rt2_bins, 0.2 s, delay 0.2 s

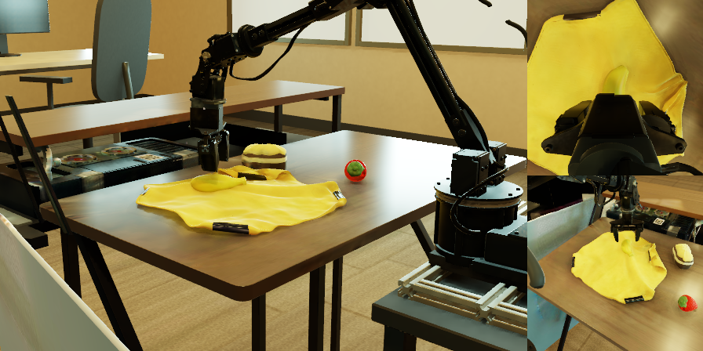R 417 22 59, 4 0 -100, 49 -87 2, 51. Camera -289 711 297, 64 -73 -26, -75 -66 0

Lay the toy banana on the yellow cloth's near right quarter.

0 128 128 120 128 128 128 0
